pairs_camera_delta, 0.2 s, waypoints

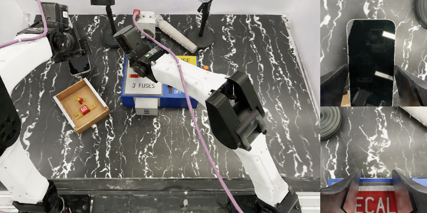R -51 -196 776, 4 -56 82, 100 6 0, 50. L -297 -187 773, -15 -25 96, 95 -29 8, 71. Camera 717, 0 -42 -91

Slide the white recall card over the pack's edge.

R: position x=-1 y=+35 z=-13 rotation rx=-2.0 ry=+0.2 rz=-0.7 grip=+1 | L: position x=+0 y=+0 z=+2 rotation rx=-0.3 ry=+0.0 rz=-0.1 grip=-41
